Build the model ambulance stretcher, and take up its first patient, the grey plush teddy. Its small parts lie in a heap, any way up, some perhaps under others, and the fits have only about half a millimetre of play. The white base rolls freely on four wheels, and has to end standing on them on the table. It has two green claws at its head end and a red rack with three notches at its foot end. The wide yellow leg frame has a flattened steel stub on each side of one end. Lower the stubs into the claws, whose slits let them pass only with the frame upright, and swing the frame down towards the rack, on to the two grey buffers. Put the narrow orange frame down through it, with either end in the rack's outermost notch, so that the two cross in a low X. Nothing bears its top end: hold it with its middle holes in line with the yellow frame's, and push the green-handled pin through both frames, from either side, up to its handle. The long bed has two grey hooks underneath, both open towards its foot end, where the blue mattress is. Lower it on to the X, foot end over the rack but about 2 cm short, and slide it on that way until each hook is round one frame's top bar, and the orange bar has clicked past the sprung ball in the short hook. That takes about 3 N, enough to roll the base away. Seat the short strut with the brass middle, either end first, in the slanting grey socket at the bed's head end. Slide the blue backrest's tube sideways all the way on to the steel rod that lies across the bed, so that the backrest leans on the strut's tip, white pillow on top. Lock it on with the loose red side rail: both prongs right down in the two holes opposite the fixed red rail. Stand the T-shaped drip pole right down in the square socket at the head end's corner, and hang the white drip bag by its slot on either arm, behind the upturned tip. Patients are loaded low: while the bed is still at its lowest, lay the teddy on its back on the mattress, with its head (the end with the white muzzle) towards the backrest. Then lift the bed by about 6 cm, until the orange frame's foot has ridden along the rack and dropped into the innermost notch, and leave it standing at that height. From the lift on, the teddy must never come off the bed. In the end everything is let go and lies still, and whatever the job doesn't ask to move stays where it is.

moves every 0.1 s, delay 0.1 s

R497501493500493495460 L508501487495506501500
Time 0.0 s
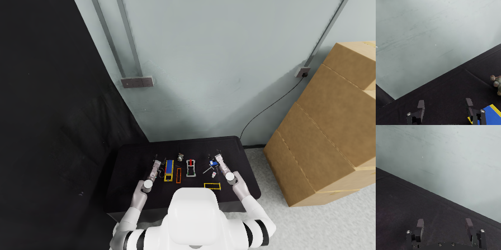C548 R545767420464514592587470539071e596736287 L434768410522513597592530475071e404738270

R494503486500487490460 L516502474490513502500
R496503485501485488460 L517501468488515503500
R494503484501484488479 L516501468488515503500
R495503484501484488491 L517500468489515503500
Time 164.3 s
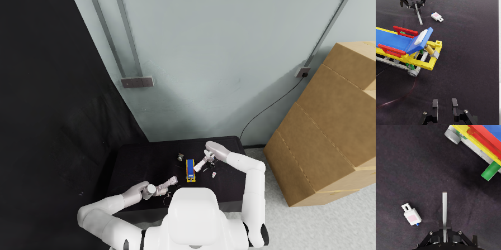C548 R534784393500600501439499579005e580681339 L476781350571564531540500408024e379693289

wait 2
R500501502500509500496
R498502505500517500496
R496502506500518500496
R495502505500518501496
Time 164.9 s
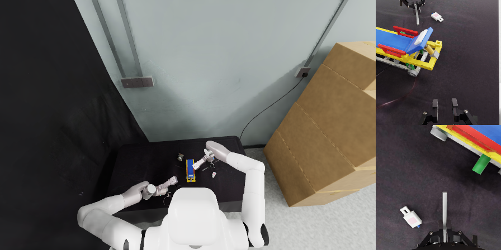C548 R534784394500600501455499589005e579682340 L476781350571564531540500408024e379693289

R496503506500518501496
R496503507500518500496
R495503507500518500496
R495502507500518501496
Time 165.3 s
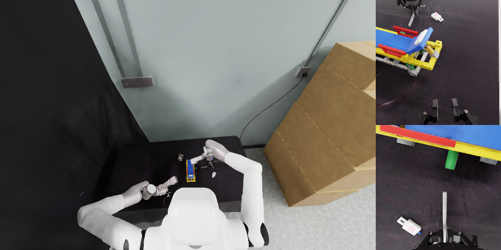C548 R533785396500600500478500598005e577685340 L476781350571564531540500408024e379693289

R496503507500519501496
R496503507500519501496
R495503506500518501496
R496502507500518500496
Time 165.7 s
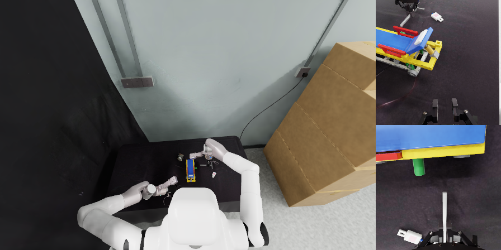C548 R532786399499600500510500600005e574688340 L476781350571564531540500408024e379693289

R495503507500518500496
R495503507501518500496
R496507504500514501496
R497509502500508501496
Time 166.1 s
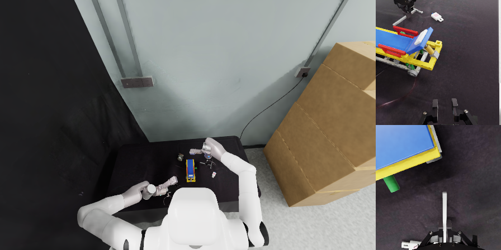C548 R531788402499600501534500594005e571691340 L476781350571564531540500408024e379693289

R499509501500505500496
R498508501500504500496
R498508501
R498508500
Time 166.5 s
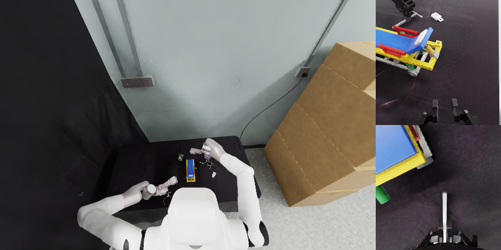C548 R531791402500600501539500592005e569694340 L476781350571564531540500408024e379693289

R498507501
R498504501
R499502500
hold
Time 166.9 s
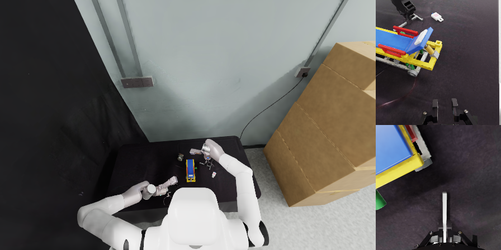C548 R531793402500600501539500592005e568695340 L476781350571564531540500408024e379693289

hold
R499500500500500500514
R499500500500500500510
R499500500500500500507
hold
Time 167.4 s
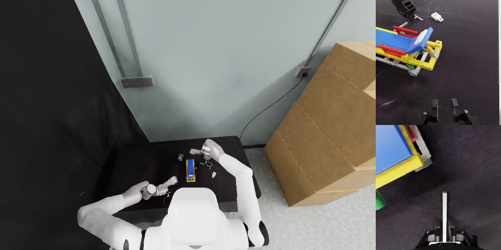C548 R531793402500600501539500592015e568695340 L476781350571564531540500408024e379693289

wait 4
R500493500
R500486500
R500481501502500506500
R500480501504500511500
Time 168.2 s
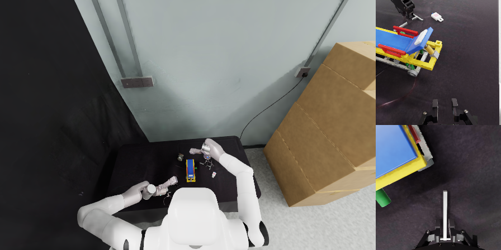C548 R529789402496600502539500592015e572694339 L476781350571564531540500408024e379693289

R503486501506500514500
R499492501507500517500
R500498498506500517500
R501498498506500517500
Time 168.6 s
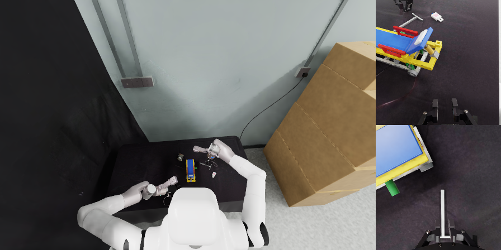C548 R529785403474596512539499592015e587695334 L476781350571564531540500408024e379693289

R501498498506500517500
R502498498506500517500
R501498498506500517500
R502498499506501516500
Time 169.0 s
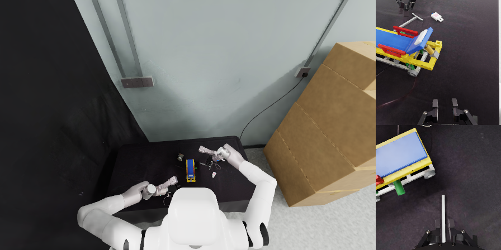C548 R528783403451584521539500592015e598699326 L476781350571564531540500408024e379693289

R503498499506501516500
R502498499506500516500
R503499499506501516500
R503499499506501516500
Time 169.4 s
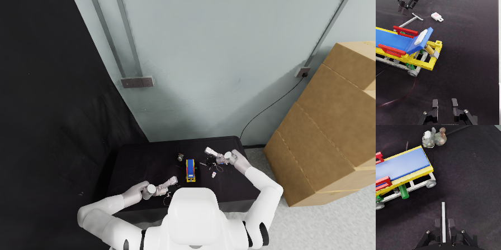C548 R528781403432567529539500592015e604704319 L476781350571564531540500408024e379693289

R504500499506501516500
R504499499506500516500
R504502499503500509500
R502503499
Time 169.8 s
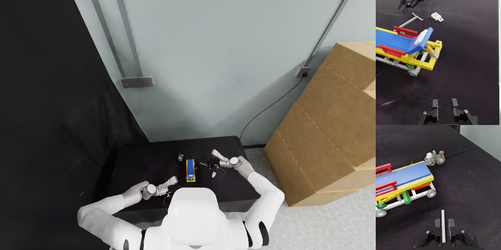C548 R529781403421550534540500592015e605708316 L476781350571564531540500408024e379693289

hold
hold
hold
R495507501
R491514503
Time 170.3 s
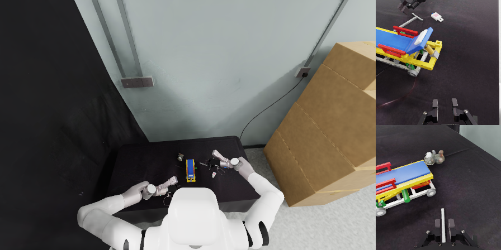C548 R528781404420549535540500592015e604710316 L476781350571564531540500408024e379693289

R491517502
R495512500
R497510500
R496510501
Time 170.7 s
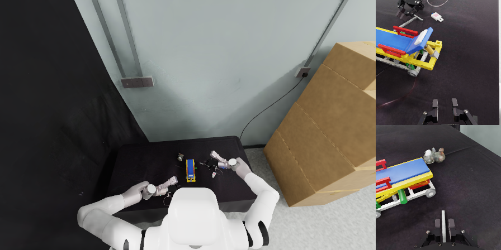C548 R525786405420549535540500592015e600712318 L476781350571564531540500408024e379693289

R496510500
R497509500
R498507500
R497507500
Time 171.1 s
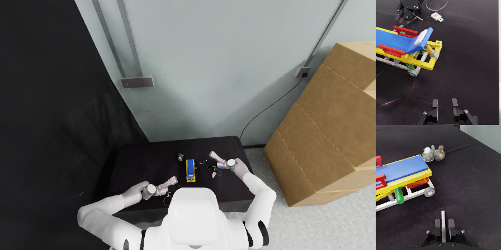C548 R524789406420549535540500592015e597714319 L476781350571564531540500408024e379693289

R497508500
R498507499
R500504499
R501502499
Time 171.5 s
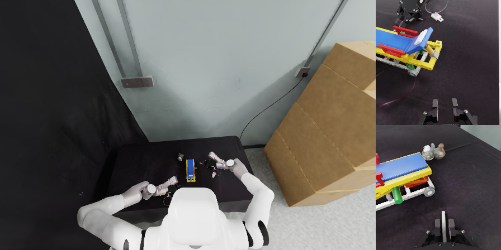C548 R523790406420549534540500592015e596715319 L476781350571564531540500408024e379693289

hold
hold
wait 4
R500500500500500500486
R500500500500500500486
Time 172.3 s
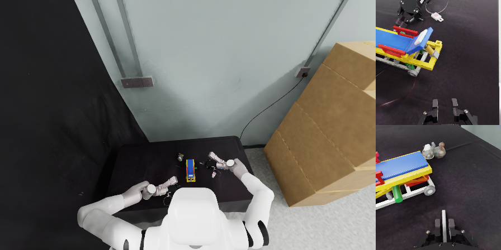C548 R523791406420549534539500592007e596715319 L476781350571564531540500408024e379693289

R500500500500500500494
hold
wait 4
R500493500
R500487500
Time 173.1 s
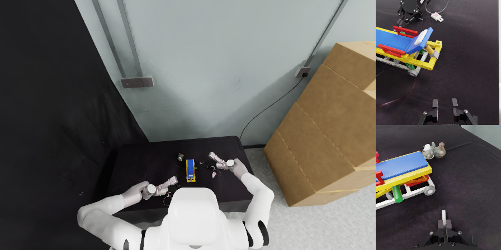C548 R523790405420549534539500592005e596714319 L476781350571564531540500408024e379693289

R501477502
R501470502
R500478503
R500490502
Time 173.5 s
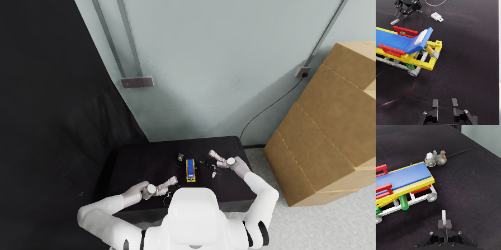C548 R523783405420550534539500592005e600711318 L476781350571564531540500408024e379693289

hold
R501499501
R501499502
R501499502
hold
R499497496504495495497
R496495490508490489497
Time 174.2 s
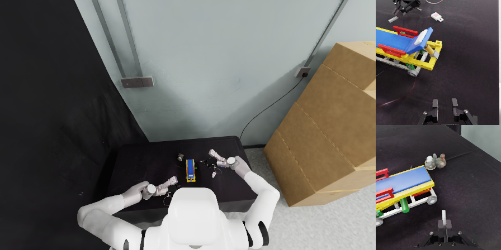C548 R523781405421551533537497593005e602709318 L476781350571564531540500408024e379693289

R494493487509488488497
R493493486509488488497
R495495486509488488497
R493494486509487488497
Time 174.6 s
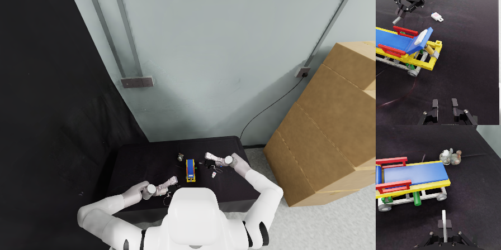C548 R521779400426562527518479596005e604704319 L476781350571564531540500408024e379693289

R494494487508487488497
R493493487508487488497
R494494486509487488497
R494494485509487488497
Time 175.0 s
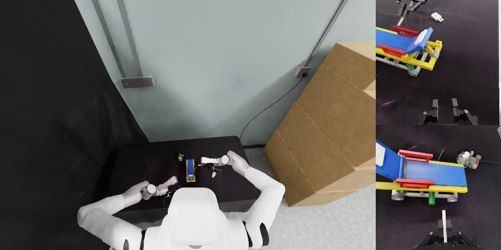C548 R519777395433571523498468595005e605699320 L476781350571564531540500408024e379693289

R495494485508487488497
R494494485508487488497
R494494486509488488497
R494494485509487488497
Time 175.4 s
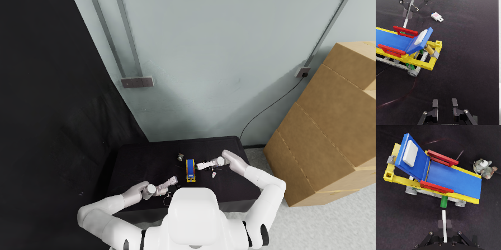C548 R516775389444580521472458586005e605694322 L476781350571564531540500408024e379693289

R494494485508487488497
R493494486508487488497
R492494485509487488497
R492495485509487488497e495495505
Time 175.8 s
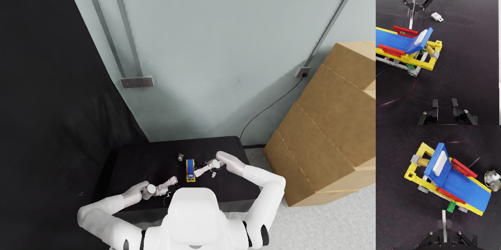C548 R515773384456587523449455574005e604690324 L476781350571564531540500408024e379693289

R492495484508487488497e494496506
R491494485508487488496
R492494486508487488497
R493494485508487488497
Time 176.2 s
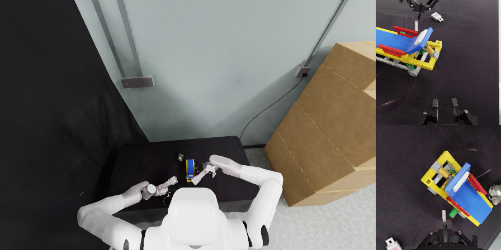C548 R512771379468591526429459558005e601687327 L476781350571564531540500408024e379693289

R493494485509487488497
R493495485509486488497
R493495485508486488497
R494495486508487487497
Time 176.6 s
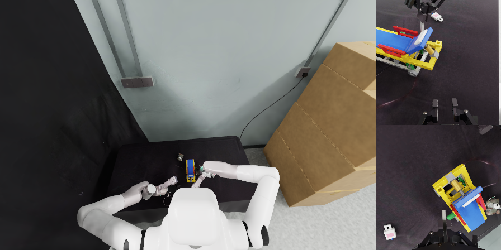C548 R510769374478592532415465541005e597683331 L476781350571564531540500408024e379693289

R493494486509487487496
R493495485509487488497
R494495485509487488497
R494495485508487487497
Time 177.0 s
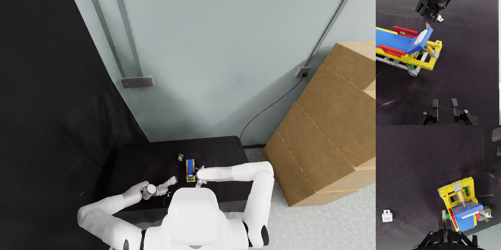C548 R508766368490590542404480518005e588678336 L476781350571564531540500408024e379693289

R494495486508488488496
R494495489508489490496e471475509
R496497491505491492496e473474507
R497500496504494495496
